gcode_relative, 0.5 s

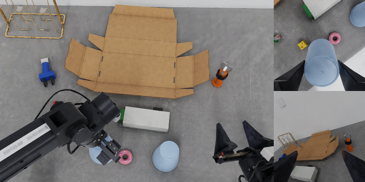R 223 -252 227, 96 27 -9, 22 -89 -39, 88. L 200 92 154, 13 -12 -98, -68 -74 0, 63. Camera 1 -3 853, 45 -1 -89, 1 -100 1

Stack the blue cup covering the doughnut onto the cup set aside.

T2 G91 G1 X-1.2 Y63.3 Z15.6 A0.3 B-0.2 C13.2 S52.4
